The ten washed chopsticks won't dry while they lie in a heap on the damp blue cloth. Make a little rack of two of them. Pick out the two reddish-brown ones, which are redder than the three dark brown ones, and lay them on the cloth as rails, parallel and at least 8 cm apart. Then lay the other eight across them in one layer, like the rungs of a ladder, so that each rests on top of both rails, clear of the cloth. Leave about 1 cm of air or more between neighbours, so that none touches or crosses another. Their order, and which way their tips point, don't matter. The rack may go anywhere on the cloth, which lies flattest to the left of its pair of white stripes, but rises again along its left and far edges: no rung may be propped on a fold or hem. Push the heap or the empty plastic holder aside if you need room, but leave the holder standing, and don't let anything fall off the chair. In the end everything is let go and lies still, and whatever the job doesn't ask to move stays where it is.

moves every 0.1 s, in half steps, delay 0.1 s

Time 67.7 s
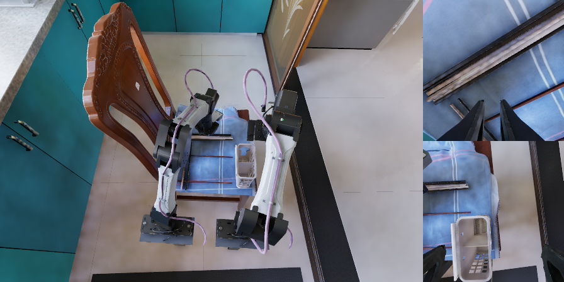C560 R545667357504588547600500491090 L495724391503600507577502436014

L567526490492562501500
L567526490492562501500
L569528489490562502500
L570530489490562502500
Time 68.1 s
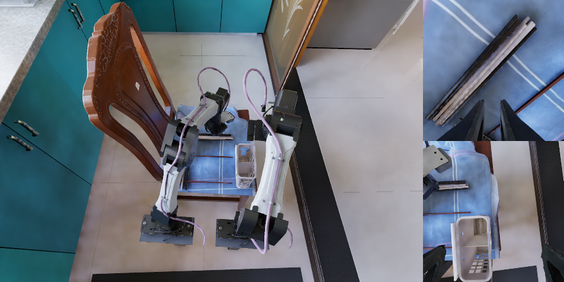C560 R545667357504588547600500491090 L505723392505600507556504417014

L568530487489562500500
L566530484489562500500
L566530484490564502500
L566530484488564502500
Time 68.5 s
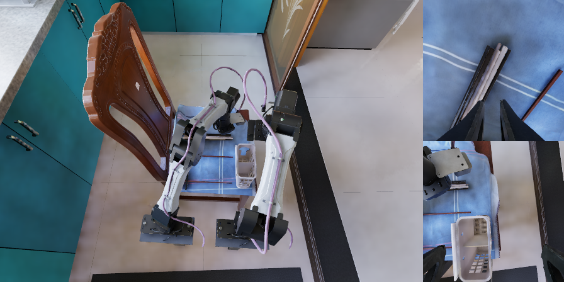C560 R545667357504588547600500491090 L515723393506600507531505405014

L564538483488560502500
L556546479486554503500
L533548475486538503500
L523554476486528503500
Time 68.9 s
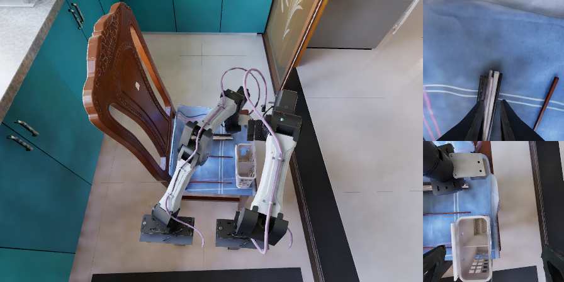C560 R545667357504588547600500491090 L524724394507600506507506400014

L516556479488520502500
L516562481487518500500
L516562481487514500500
L516564481487512500500
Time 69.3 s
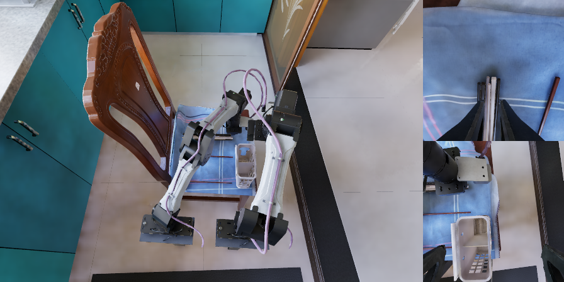C560 R545667357504588547600500491090 L524726394507600505501505400014

L515562482487510500500
L515562482489508500500
L515564482489506500500
L515564482489506500500
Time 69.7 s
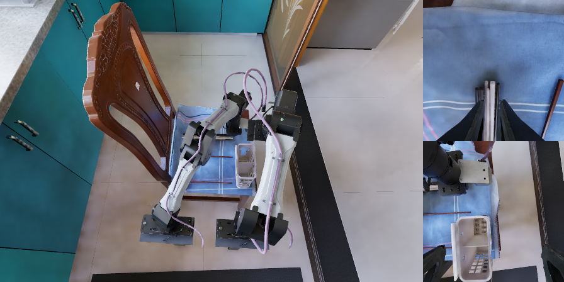C560 R545667357504588547600500491090 L524729393506600504499504400014

L516554486491506499500
L514548486491506499500
L513546484489506500500
L513546482489506500500
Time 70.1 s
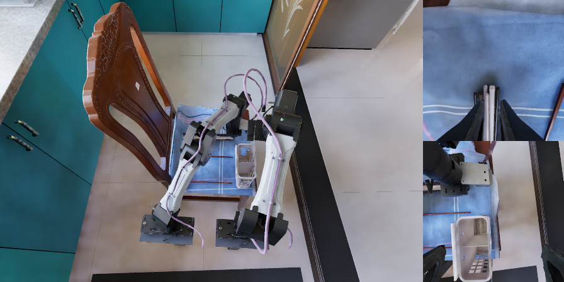C560 R545667357504588547600500491090 L525730393507600505499505400014

L511546483487506500500
L511544483489506500500
L509540484490506502500
L508520488494504500500
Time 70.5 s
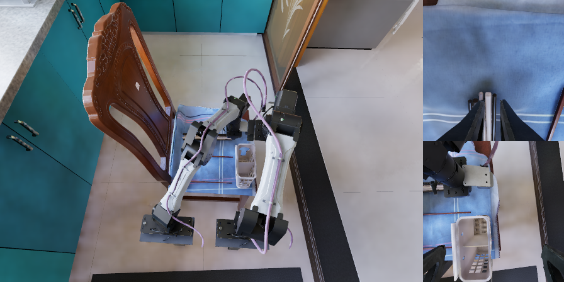C560 R545667357504588547600500491090 L525735392506600501498501400014

L507504495
L503496501
L499494503
L499496503
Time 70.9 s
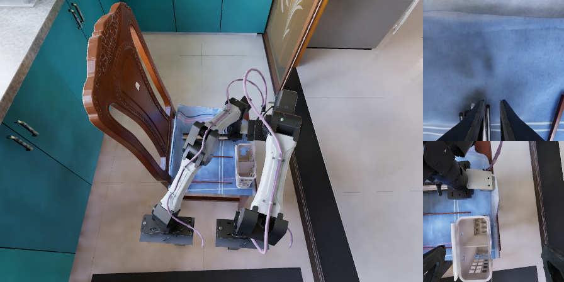C560 R545667357504588547600500491090 L526736391506600499496500400014

L499496503
L498496501
hold
L495502498
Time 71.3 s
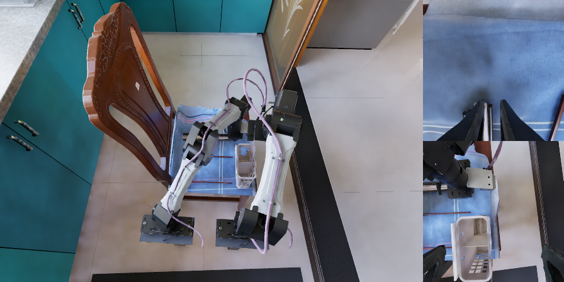C560 R545667357504588547600500491090 L527736391507600500496500400014

L497502497
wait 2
L496508501
L497514503
L497514503
L499520503
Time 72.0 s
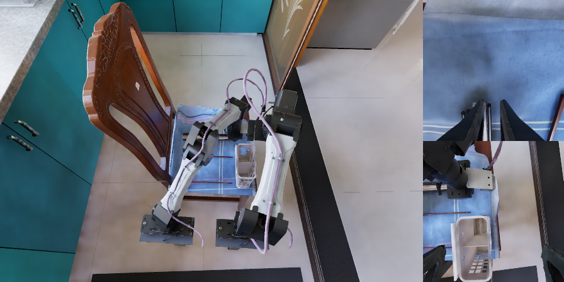C560 R545667357504588547600500491090 L526736391506600499496499400014

L499522503
L499520503
L494516502
L491512505
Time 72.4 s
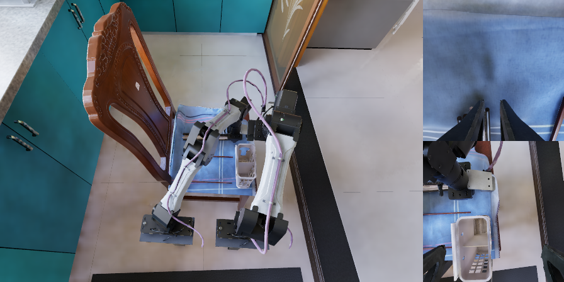C560 R545667357504588547600500491090 L526738391506600499496499400014

L487508505
L483502506
L479500506
L478494504
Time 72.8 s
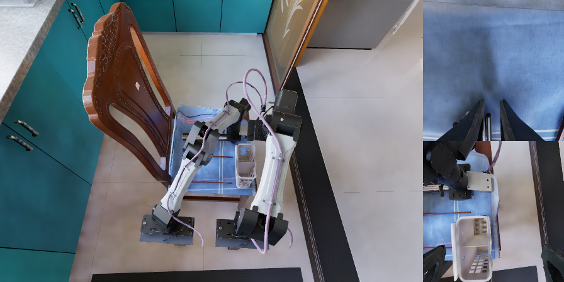C560 R545667357504588547600500491090 L525740391506600498496499400014

L478494504
L479494506
L478494504
L478494504
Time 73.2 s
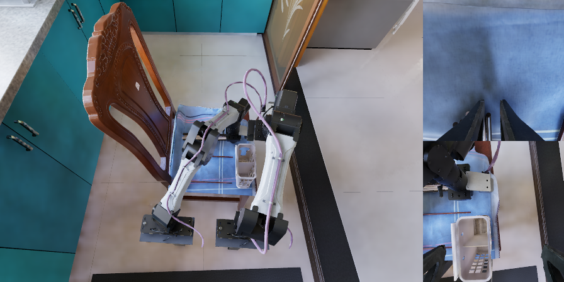C560 R545667357504588547600500491090 L525740391508600499495499400014

L478494504
L478494504
L481494505
L482494504
L486494503
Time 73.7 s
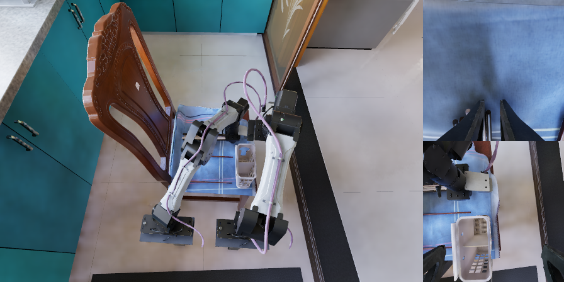C560 R545667357504588547600500491090 L524740391509600499495499400014

L488496502
L488496502
L488496502
L490496502
L490496502
L490496502
L490496502
L490494502
L492492501
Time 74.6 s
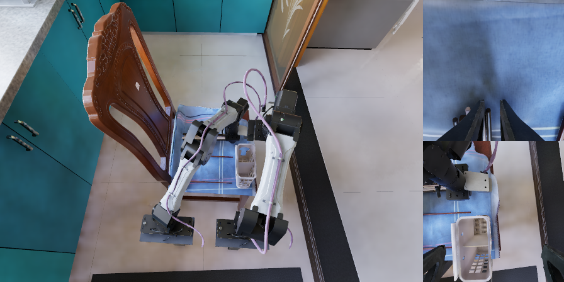C560 R545667357504588547600500491090 L524740391508600499495499400014

L492494501
L492496501
L493496498
L493496498
L493496498
L493498498
L495498498
L495500498
L495500498
L496500500
L495500493
L495500487
L495500487
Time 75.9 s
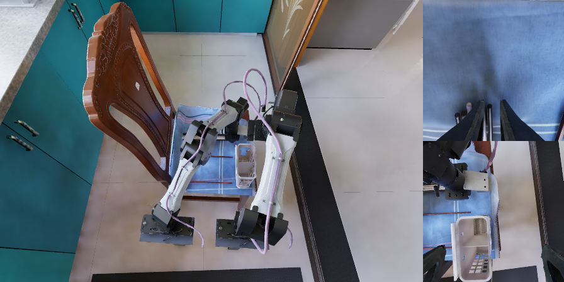C560 R545667357504588547600500491090 L524739391508600500495500400014

L494502483
L495506481
L515506482499504496500
L553498489501510487500
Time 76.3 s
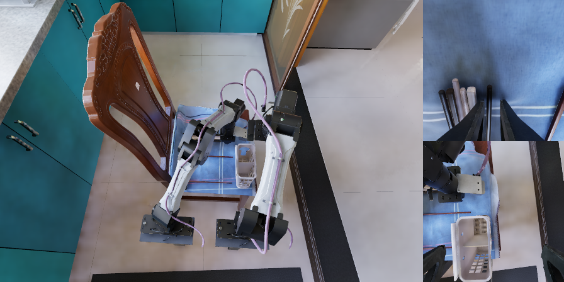C560 R545667357504588547600500491090 L515740389498600498498498400014

L573494494503512480500
L574492492502516478500
L577494488504520477500
L577494482504522475500
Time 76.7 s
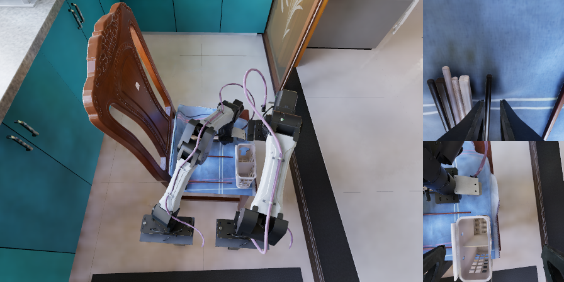C560 R545667357504588547600500491090 L514740389496600498496498400014

L575494478504522475500
L577490482504520475500
L574490487504516475500
L572492488504514475500
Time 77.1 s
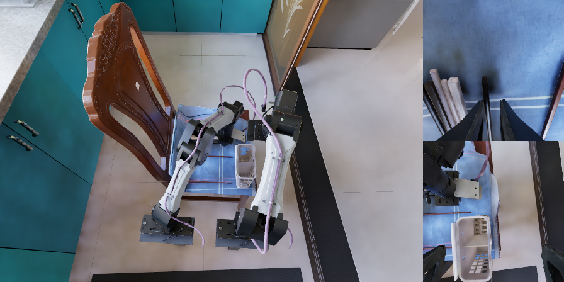C560 R545667357504588547600500491090 L514740387496600498492497400014

L565492491502512476500
L560490495504512475500
L564490500505510473500
L563490498505510473500
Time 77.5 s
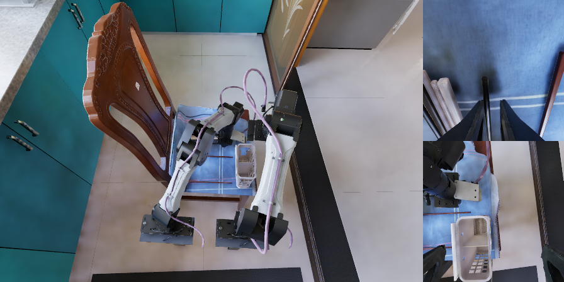C560 R545667357504588547600500491090 L513740385495600496490496401014

L562490505505510473500
L564490506505510473500
L566490505505508473500
L568490505505508473500
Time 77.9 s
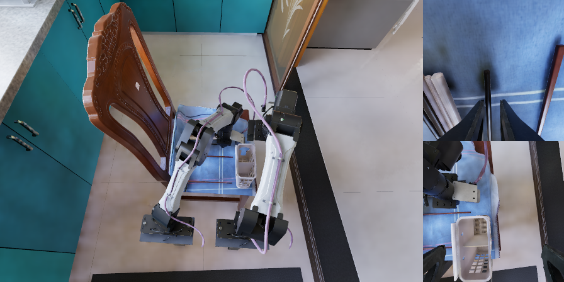C560 R545667357504588547600500491090 L512740385495600496490496401014

L572490503505508473500
L572490503505508473500
L571492501505508473500
L565490503505508474500
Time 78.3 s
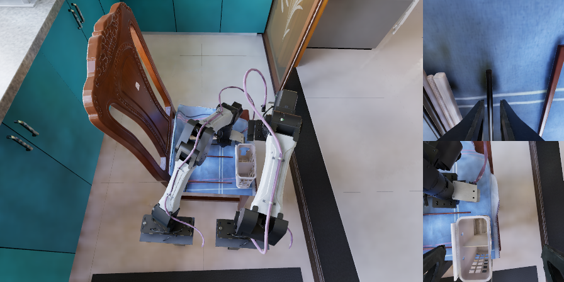C560 R545667357504588547600500491090 L513740386497600497489497401014

L556492501505506479500
L542494497501506485500
L525500497498502490500
L507502497498500494500
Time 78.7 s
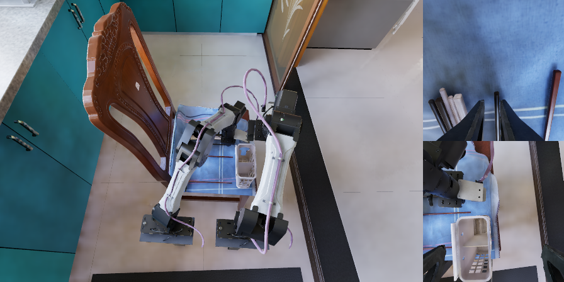C560 R545667357504588547600500491090 L520739386506600499486500401014

hold
hold
L495504498
L495504498
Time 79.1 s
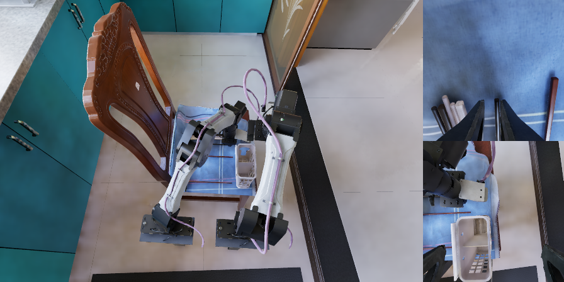C560 R545667357504588547600500491090 L520739386507600499486500401014

L495504498
L495502498
L497502497
L497502499
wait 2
L497502499
L495504498
L495506498
L495506498
L495506498
L497504499
L497504499
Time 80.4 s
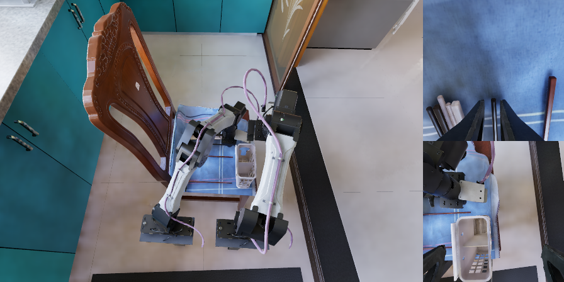C560 R545667357504588547600500491090 L520739385507600499486500401014

L497504499
L498504501
L498504501
L498504501
L498504501
L498504501
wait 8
L500502500498500501486
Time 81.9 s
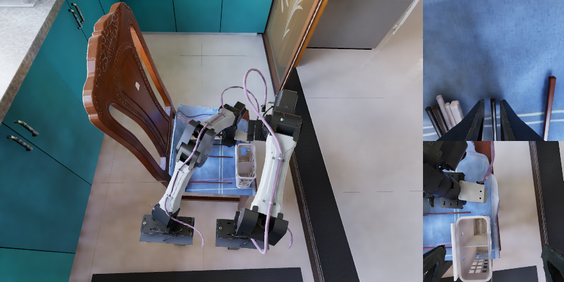C560 R545667357504588547600500491090 L520739385507600499486500401014

L500502500498500501486
hold
L501502497
L501502497
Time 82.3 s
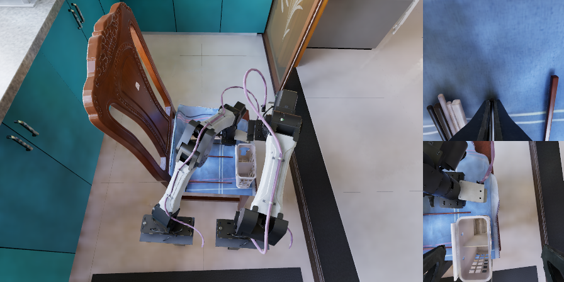C560 R545667357504588547600500491090 L520739385507600500486501401004

L501502497
hold
L504498500
L506494504
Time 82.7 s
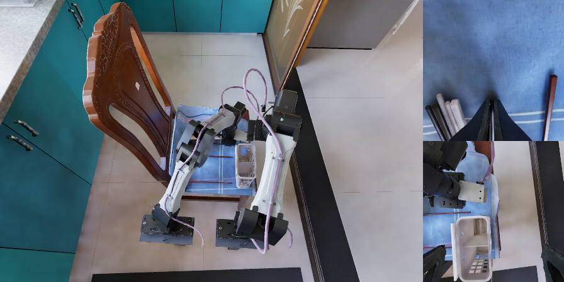C560 R545667357504588547600500491090 L520739385506600499486500401004

L506486504
L505482502
L504474500
L502468499
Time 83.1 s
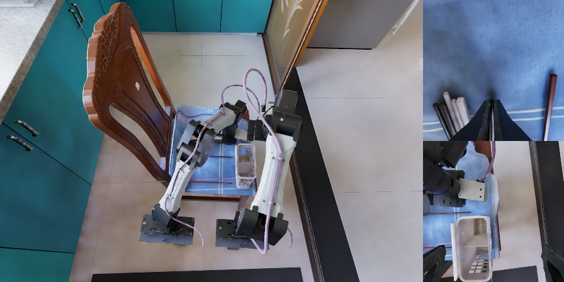C560 R545667357504588547600500491090 L520737386506600499486500401004

L502454499499498498497
L499444498499496498497
L496452500499486498497
L489462500499476498497
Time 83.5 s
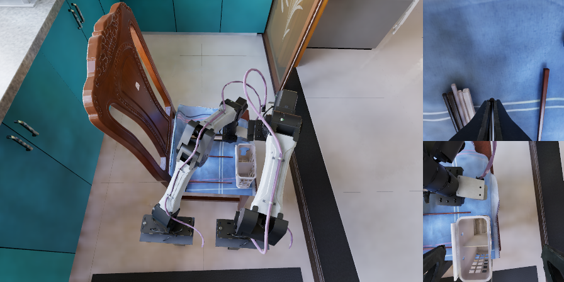C560 R545667357504588547600500491090 L520732386505600498486499401004

L485474506499462498497
L482474515501450497497
L478474521504444499497
L475474524504440499497
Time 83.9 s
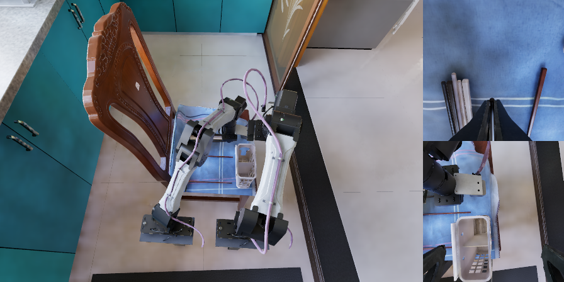C560 R545667357504588547600500491090 L518732387505600497505497400004

L473474525504440499497
L469474526506438498497
L466474528506438500497
L463474527506438500497
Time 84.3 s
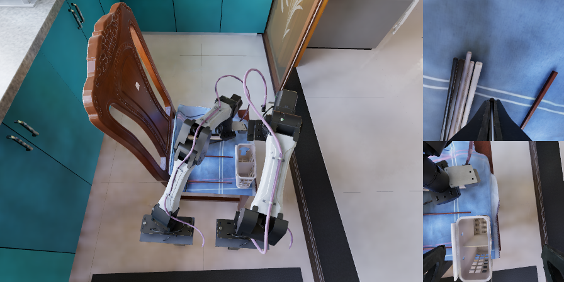C560 R545667357504588547600500491090 L514732389504600497532496405004

L459474522506438500497
L456474519506438500497
L451474518506438500497
L453468522510440498497
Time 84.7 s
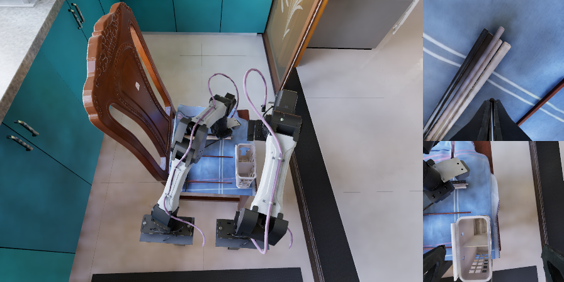C560 R545667357504588547600500491090 L507733390502600495558495418004

L450464521513440500497
L447464518513440500497
L446466516513440500497
L444468515513440500497
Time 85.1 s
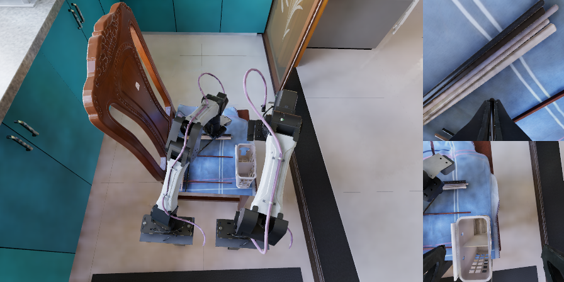C560 R545667357504588547600500491090 L499733390502600496578496438004

L442470511513440500497
L439470508513440500497
L438470506513440501497
L437470504513442501497
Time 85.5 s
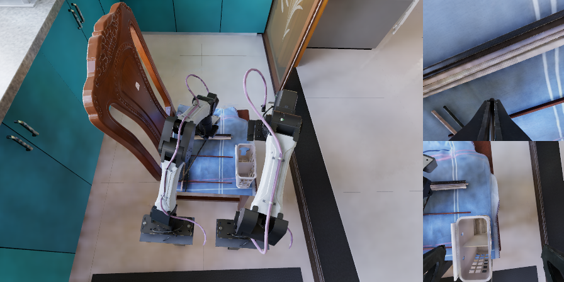C560 R545667357504588547600500491090 L490733389501600495592497462004

L443488502513446501497
L451502501513454501497
L464506507513464501497
L475506514513472501497
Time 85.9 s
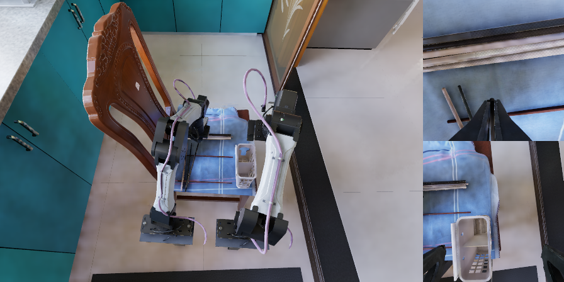C560 R545667357504588547600500491090 L482735386500600494599499483004

L481502518515478501497
L485496516515484501497
L488498513513488500497
L491496516513492500497
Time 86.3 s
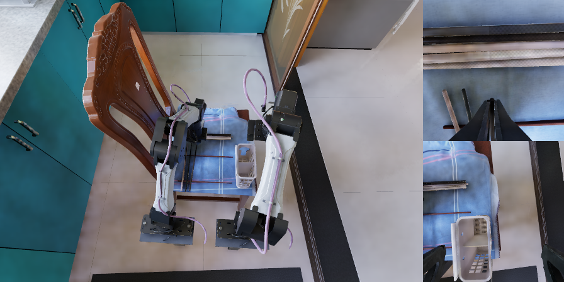C560 R545667357504588547600500491090 L480739386501600496600499491004

L494494517513494500497
L493496515511496500497
L492500514511496500497
L492500512509496501497
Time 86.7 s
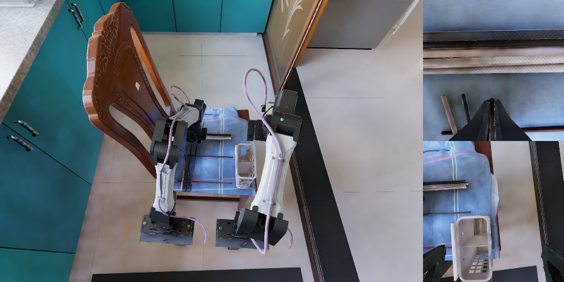C560 R545667357504588547600500491090 L480740387501600498600499491004

L491502510507496502497
L491502510507496502497
L491502510507496502497
L492500507507496502497
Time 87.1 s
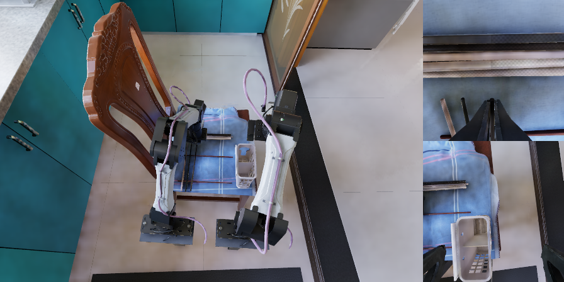C560 R545667357504588547600500491090 L480740387502600499600498491004

L491500505505496502497
L491498505505496502497
L489498506505496502497
L489498506505496502497
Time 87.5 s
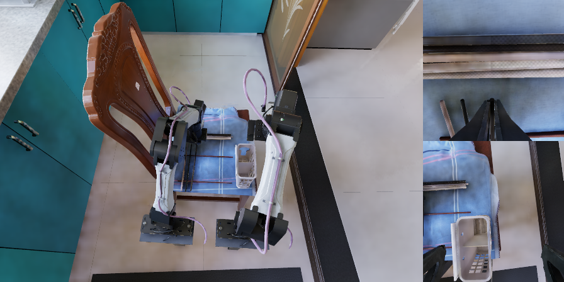C560 R545667357504588547600500491090 L480741387501600499600498491004

L491496505505496502497
L494494507505496502497
L498492507
L500492504
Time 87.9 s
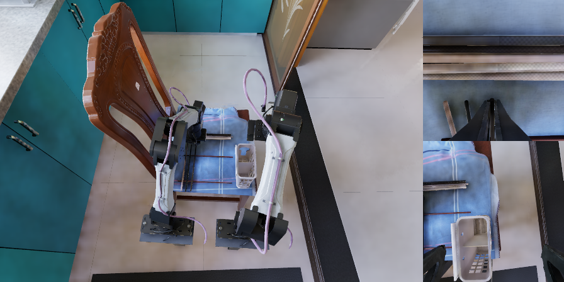C560 R545667357504588547600500491090 L479741387500600500600500493004

L501492504
L501492504
L501492504
L503494501
